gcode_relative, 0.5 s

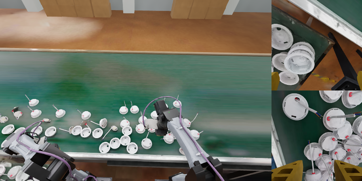R 274 -147 184, 20 4 -98, 98 -4 20, 35. L 105 486 130, -2 -1 -100, 54 -84 0, 92. Camera -72 -12 902, 68 2 -74, 3 -100 1

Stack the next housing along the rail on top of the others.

T1 G91 G1 X0.0 Y0.0 Z0.0 A0.0 B0.0 C0.0 S35.9
T2 G91 G1 X0.3 Y-0.1 Z-0.8 A0.0 B0.2 C-0.2 S92.7
